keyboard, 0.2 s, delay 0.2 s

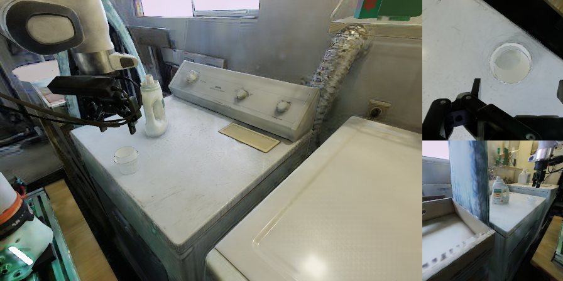R -273 292 525, -1 100 0, -98 -1 21, 88. Camera 424, -3 53 85, 100 5 0

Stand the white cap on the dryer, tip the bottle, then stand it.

> d1
